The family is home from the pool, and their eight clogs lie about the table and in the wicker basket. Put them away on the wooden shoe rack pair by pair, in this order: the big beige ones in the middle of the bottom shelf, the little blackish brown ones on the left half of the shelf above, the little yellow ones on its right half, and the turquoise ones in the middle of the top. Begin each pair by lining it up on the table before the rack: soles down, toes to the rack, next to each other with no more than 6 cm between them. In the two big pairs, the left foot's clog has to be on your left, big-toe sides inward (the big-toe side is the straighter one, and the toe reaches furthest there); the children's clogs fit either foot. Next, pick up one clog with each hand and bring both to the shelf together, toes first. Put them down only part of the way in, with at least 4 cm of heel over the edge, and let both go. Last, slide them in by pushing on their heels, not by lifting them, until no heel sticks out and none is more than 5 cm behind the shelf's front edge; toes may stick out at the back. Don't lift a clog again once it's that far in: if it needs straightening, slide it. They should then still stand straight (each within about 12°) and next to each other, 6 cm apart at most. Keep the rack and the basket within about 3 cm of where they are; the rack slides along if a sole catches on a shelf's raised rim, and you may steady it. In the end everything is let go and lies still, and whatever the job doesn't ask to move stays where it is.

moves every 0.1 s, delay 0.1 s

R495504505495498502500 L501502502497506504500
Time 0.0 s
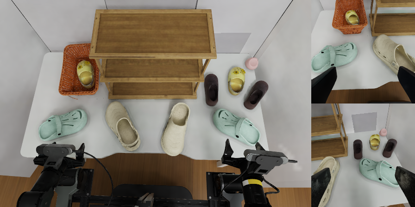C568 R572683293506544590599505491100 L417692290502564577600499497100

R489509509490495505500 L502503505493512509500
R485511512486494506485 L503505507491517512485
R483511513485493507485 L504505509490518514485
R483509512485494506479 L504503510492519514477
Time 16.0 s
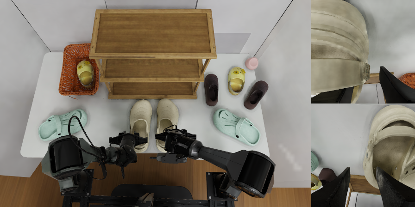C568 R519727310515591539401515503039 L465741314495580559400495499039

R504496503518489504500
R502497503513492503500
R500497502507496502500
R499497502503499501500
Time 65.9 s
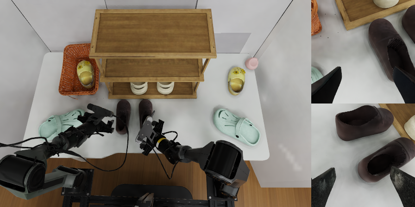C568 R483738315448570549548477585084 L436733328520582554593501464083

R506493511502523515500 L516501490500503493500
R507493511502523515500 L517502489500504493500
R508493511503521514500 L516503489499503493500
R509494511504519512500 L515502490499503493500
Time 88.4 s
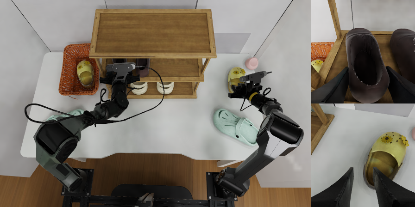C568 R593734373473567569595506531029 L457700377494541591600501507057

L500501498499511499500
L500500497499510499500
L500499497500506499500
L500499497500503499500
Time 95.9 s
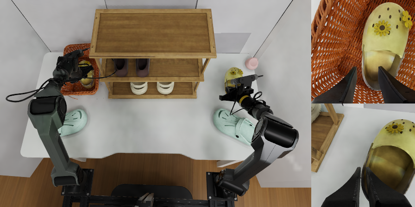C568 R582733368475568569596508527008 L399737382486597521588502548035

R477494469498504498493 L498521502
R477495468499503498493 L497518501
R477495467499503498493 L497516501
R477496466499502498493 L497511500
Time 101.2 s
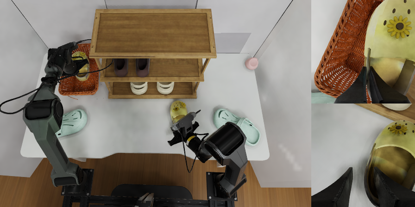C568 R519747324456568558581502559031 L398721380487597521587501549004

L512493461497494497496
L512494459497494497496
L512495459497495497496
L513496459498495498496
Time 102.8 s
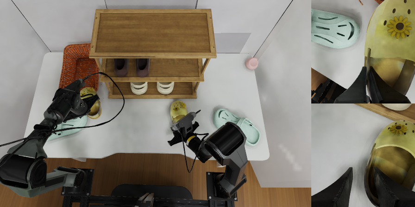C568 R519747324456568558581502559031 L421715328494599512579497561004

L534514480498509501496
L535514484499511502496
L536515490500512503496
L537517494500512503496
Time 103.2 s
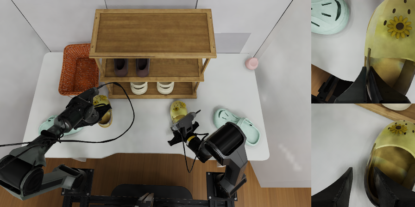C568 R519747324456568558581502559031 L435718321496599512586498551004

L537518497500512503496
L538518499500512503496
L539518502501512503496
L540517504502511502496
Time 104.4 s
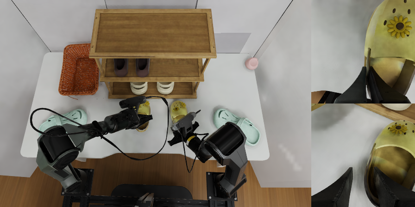C568 R519747324456568558581502559031 L473733324497598521597498523004

L531522512505505499496
L523518510504504499496
L514519507502503500496
L506520504
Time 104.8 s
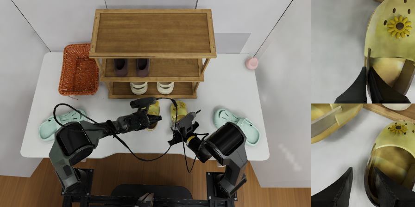C568 R519747324456568558581502559031 L482738327500596526598495519004

L503520502
L502518502
L500514501
L499513500
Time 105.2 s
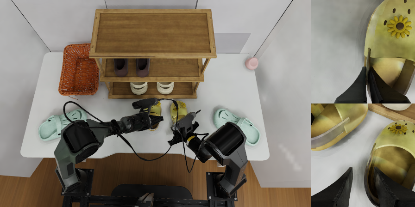C568 R519747324456568558581502559031 L484743328501596527598494519004

L498513500
L497515499
L496516498
L496515498
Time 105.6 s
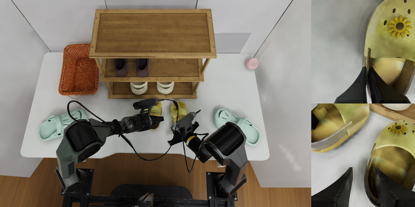C568 R519747324456568558581502559031 L484745328501596527598493518004

L496512498
L496509499
L496508499500501502530
L496507498499501502530
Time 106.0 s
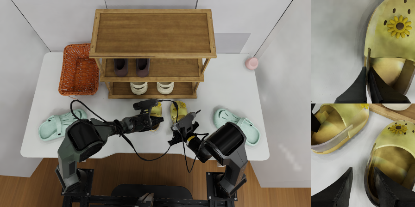C568 R519747324456568558581502559032 L484746328501596528598493519008

L496508498499501502521
L496507498
L496506498
L498503499
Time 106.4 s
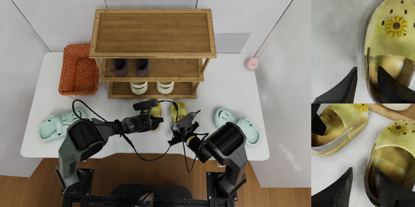C568 R519747324456568558581502559032 L484748328500596527598494518033

hold
hold
L499483499
L499467496
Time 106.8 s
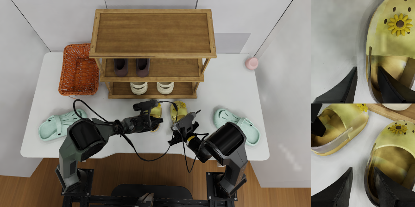C568 R519747324456568558581502559032 L484748328500596527598495518033

L497457495501506502500
L495454494502511503500
L495464496503517505500
L494474497504520506500
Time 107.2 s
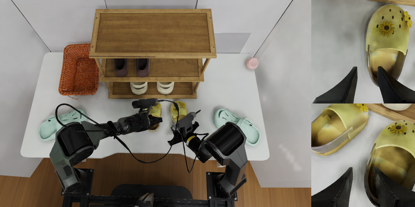C568 R519747324456568558581502559032 L482737327500596529600497509033

L493483497504521508500
L491487497505522509500
L491488498505523509500
L492488499505523509500
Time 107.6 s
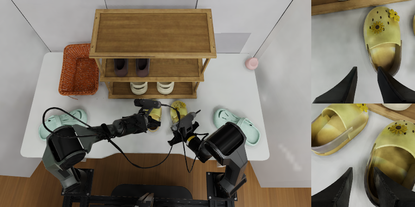C568 R519747324456568558581502559032 L480732326500595532599505485033

L493488500505523509500
L493489500505523509500
L494489500505523510500
L494490500505522510500
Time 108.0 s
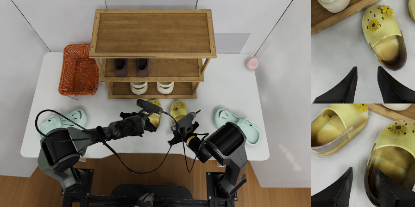C568 R519747324456568558581502559032 L477729326499593537589518458033

L495491500505522510500
L495491500505522510500
L495492500505522511500
L496492501505522511500
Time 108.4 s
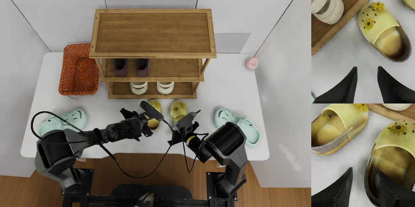C568 R519747324456568558581502559032 L476728326498591541575529440033

L497493501505522511500
L497493501505522511500
L498494501504522512500
L499494501504521512500
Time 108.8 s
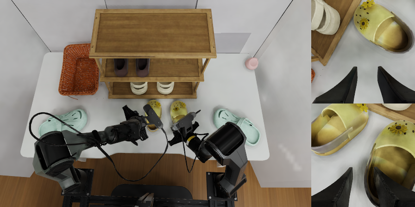C568 R519747324456568558581502559032 L474727326497589545553540425033

L499495501504521512500
L499496501504521512500
L500496501504521513500
L500496501504521513500
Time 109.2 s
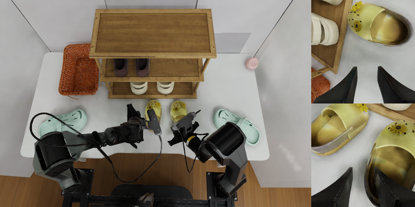C568 R519747324456568558581502559032 L474727327497587550524549416033

L501497501504521513500
L499499501504520514500
L500500501504520514500
L500501500504520515500
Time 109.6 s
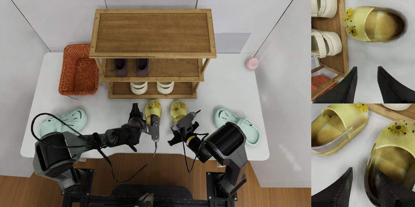C568 R519747324456568558581502559032 L475726327498585553500553415033

L500502500504520516500
L499503500503520516500
L499503500503519516500
L499503500503519516500
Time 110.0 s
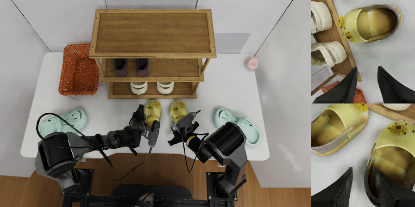C568 R519747324456568558581502559032 L476727327498582557469553421033

L500503499503519516500
L500503499503519516500
L500503498503519516500
L500504498504519517500
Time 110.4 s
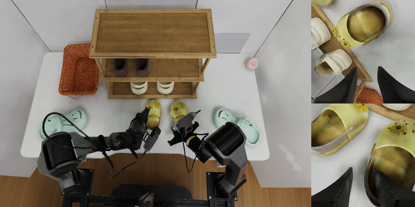C568 R519747324456568558581502559032 L477728327498580559447549431033

L500504498504519517500
L500504498503519517500
L500504498503519517500
L500504498503519517500
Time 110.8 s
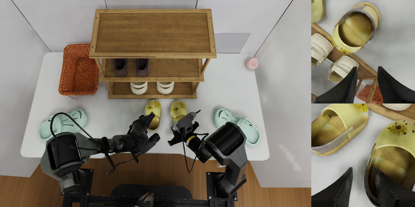C568 R519747324456568558581502559032 L478730326498578562425540447033

L499504498503519517500
L499504498503518517500
L499505497504518517500
L500505497504518518500
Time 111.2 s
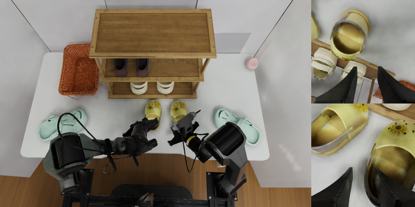C568 R519747324456568558581502559032 L479732325499577564410527466033

L499505497504518518500
L499505497503518518500
L498503499502512513500
L497501500502506507500
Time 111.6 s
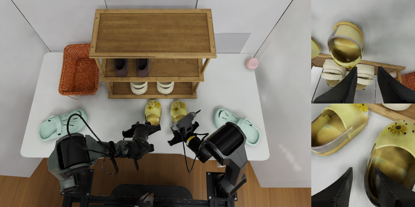C568 R519747324456568558581502559032 L480734324499575566401509489033

L497499501502502503500
L497498501
L497498501
L497498501
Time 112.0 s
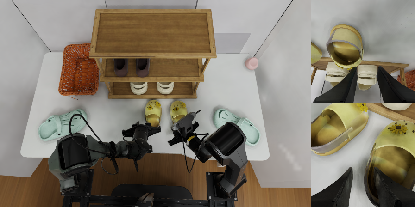C568 R519747324456568558581502559032 L480734324499574567401507491033

L497499500
L498499500
hold
hold
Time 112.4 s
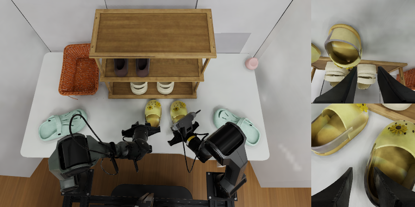C568 R519747324456568558581502559032 L480734324498574567401506491033

hold
L504507505
L509515510500502500500
L510522513
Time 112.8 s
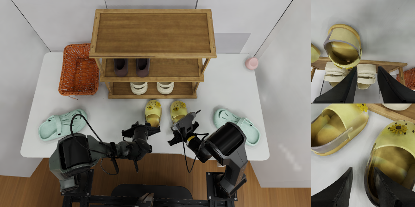C568 R519747324456568558581502559032 L480736324498573568400505492033

L510525513
L509524511
L508522509
L507518508
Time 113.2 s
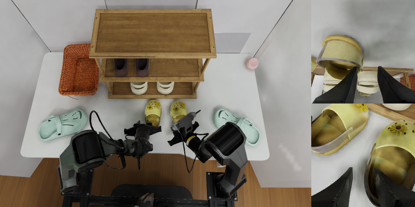C568 R519747324456568558581502559032 L481744328498573568400504493033

L506516507
L505510505
L505505503
R500500501500500500468 L504503501499500499467
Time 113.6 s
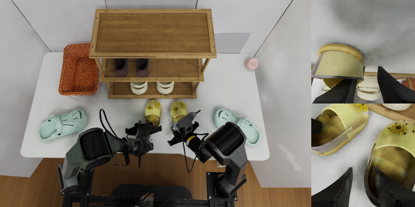C568 R519747324456568558581502559032 L481747329499573568400505493033

R500500500500500500468 L504502501499500499467
R500500500500500500483 L503503501498500499481
R500500500500500500491 L502503501498500499494
R500500500500500500491 L503503500498500499495
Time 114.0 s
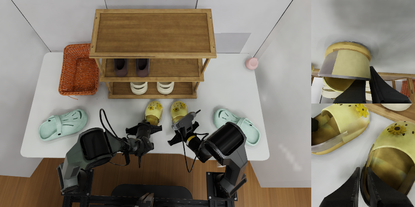C568 R518747324456568558581502559010 L482747330499573568400506493006

R500500500500500500491 L502503500498500500495
R500490499 L501493499
R501480499 L501483498
R501472499 L500474498
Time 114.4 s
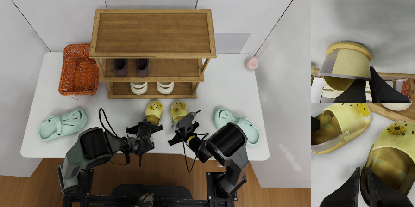C568 R519746324456569558581502559010 L482747330499574568400505493005

R501469500 L500468499
R500478501 L501473501
R499487502 L500482502502499498495
R499492504 L499488502503499499495
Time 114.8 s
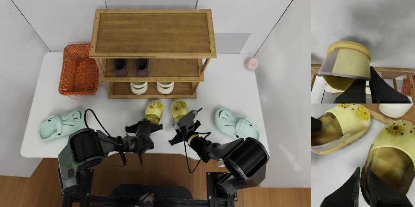C568 R519739322456570556581503559009 L482741329499576565400504494005

R498492505 L499490502503498499495
R498492505503500502492 L499490502503498499495
R498492505503501502492 L499490502503498499495
R498494504 L499492502
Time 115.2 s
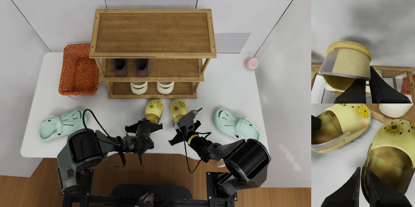C568 R519739323456570556581503559008 L482739329499575567400505493005

R498495504 L500495501
R498496503 L500498500
R499497502
R499498501
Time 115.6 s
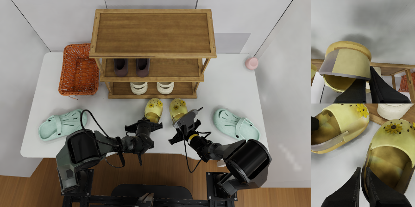C568 R519738324456569558581503558008 L482738330499574568400505493005

hold
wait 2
R506487501501500498493 L504484501502498499495
R512474503502501496493 L508469501504496498495
R518460502501502495493 L513452500505496497495
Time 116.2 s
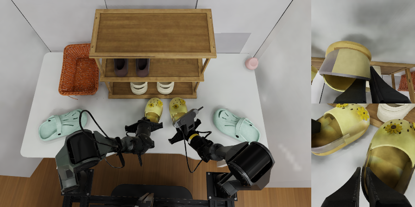C568 R519734324456567560581501559008 L483736330499573569401507491005

R523454499499503495493 L515444499505496498495
R523448494497502496493 L516439496504499499495
R521446490497499497493 L517438494502502501495
R518445495497499499493 L515438499501502500495
